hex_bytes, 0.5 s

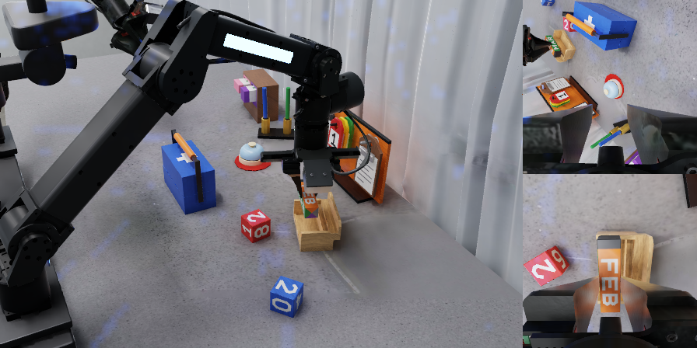R 85 520 784, 1 100 3, 100 -1 8, 24. L -251 378 1111, 58 70 -42, -50 71 49, 35. Camera 611, 0 53 85, 100 0 0

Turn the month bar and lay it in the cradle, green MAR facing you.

7F5807826800800800D6F8048017FB80080080092C
